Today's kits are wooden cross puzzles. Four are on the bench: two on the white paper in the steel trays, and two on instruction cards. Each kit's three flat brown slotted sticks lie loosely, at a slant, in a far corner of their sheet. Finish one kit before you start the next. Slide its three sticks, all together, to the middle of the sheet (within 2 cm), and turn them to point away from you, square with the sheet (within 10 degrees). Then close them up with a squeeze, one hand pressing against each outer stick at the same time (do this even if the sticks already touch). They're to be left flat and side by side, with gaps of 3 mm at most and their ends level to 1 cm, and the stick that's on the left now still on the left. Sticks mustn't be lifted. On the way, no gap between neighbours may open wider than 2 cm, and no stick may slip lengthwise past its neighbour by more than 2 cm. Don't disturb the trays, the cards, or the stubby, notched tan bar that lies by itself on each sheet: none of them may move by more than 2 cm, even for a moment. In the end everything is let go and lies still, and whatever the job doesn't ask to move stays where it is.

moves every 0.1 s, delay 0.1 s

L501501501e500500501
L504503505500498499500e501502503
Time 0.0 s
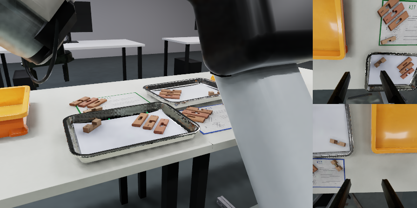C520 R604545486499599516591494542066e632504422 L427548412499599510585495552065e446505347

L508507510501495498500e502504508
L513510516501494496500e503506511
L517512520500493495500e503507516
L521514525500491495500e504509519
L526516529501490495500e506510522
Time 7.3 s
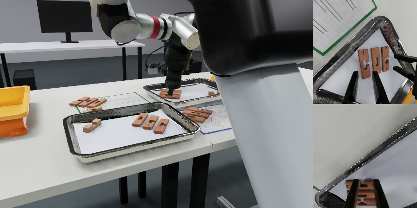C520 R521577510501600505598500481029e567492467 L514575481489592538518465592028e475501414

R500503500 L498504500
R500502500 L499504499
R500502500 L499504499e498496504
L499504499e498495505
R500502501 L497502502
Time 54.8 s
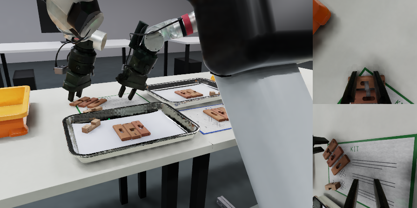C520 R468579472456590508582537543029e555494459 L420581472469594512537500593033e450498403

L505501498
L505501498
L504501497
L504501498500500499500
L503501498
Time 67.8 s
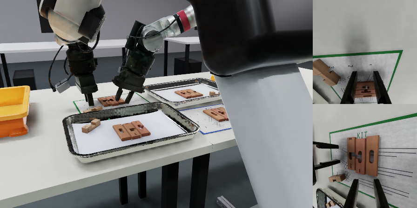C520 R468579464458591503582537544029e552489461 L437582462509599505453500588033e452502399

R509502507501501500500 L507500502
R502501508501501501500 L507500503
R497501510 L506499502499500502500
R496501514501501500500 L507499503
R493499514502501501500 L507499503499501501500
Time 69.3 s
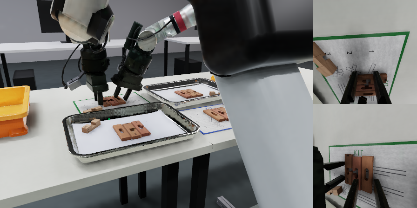C520 R464579474456590508582536544029e547489457 L445582465503600501453500588033e456503402

R499498498 L504499501
R501498494 L506499498
R502499491 L507499495
R502500489500500500500 L508500493
R503500489 L508500493500501499500
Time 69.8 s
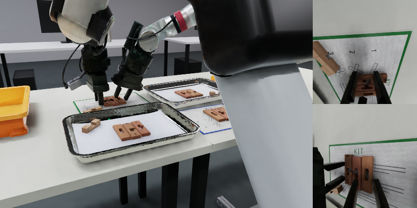C520 R465579472457590508582536544029e548489458 L446582463503600501452500588033e456504400

R502499492 L507500496
R500499495 L505500499
R498500497 L505500501
R497500496 L506500502
R497500496 L506500502
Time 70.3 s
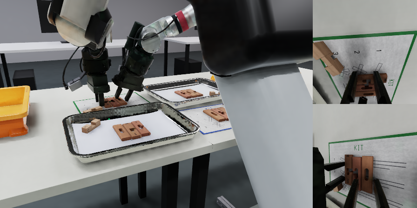C520 R465579470457590508583536544029e549489459 L447582461503600501453500588033e456506398

R497499496 L506500502
R498499496 L506500502
R498499496 L506500502
R500500497 L504500501
R502501499 L502500500
R504500500 L500499499
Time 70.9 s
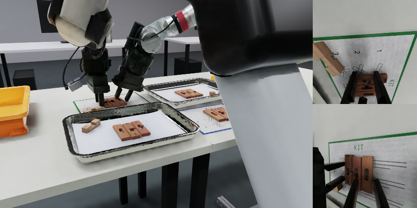C520 R465579470457590508583536544029e550488460 L447582461503600501453501588033e455506398

R505500501 L498499498
R506478503 L496477498
R507457503 L495455498
R509444507501500501536 L489445498502500501532
R513444508500500501536e521464531 L486446494501500501532
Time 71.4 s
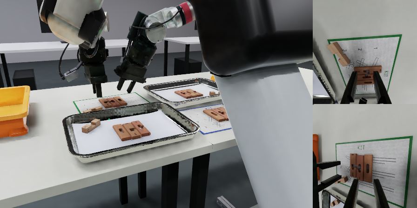C520 R468568470457590508583536543036e555484467 L445570460503600501454501589039e452505396

R509467507500500500523e512476518 L490468495500500500519
R503491504501500500505 L497490500e491494499
R502502499 Le495496499
R502501499
L502500501
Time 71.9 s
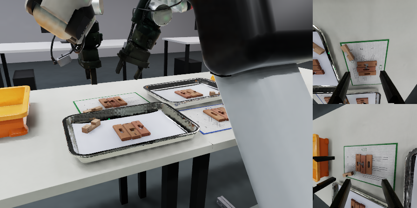C520 R471557472456589508582537543065e560475474 L442560458503600501454500589064e447502393

L502500501
L501499501
hold
hold
hold
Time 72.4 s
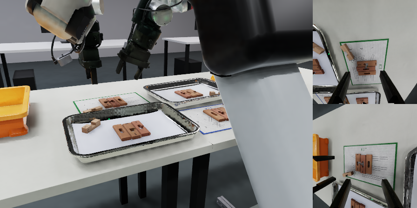C520 R471557472456589508582537543065e560475474 L442559459503600501454500589064e447502394

hold
hold
hold
hold
hold
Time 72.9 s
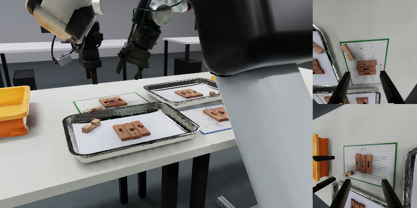C520 R471557472456589508582537543065e560475474 L442559459503600501454500589064e447502394

hold
hold
hold
hold
hold
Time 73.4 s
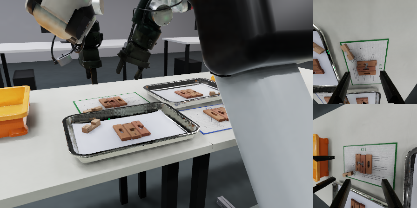C520 R471557472456589508582537543065e560475474 L442559459503600501454500589064e447502394

done
